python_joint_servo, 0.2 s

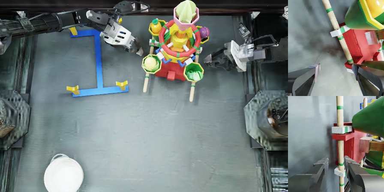R joints -78 1 65 92 49 -55, 200 -248 54, 11 80 -59, 14 57 81, 27. L joints 40 24 12 -53 38 21, 240 9 62, -12 -65 -75, -51 -61 61, 56. Camera -151 -21 908, 26 0 -97, 0 -100 0
right.servo_j([-1.357, 0.009, 1.131, 1.602, 0.863, -0.964])
right.gripper.move(0.027)
left.servo_j([0.700, 0.416, 0.206, -0.929, 0.658, 0.363])
left.gripper.move(0.056)

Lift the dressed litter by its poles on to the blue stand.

left.servo_j([0.714, 0.444, 0.200, -1.061, 0.663, 0.302])
left.gripper.move(0.057)
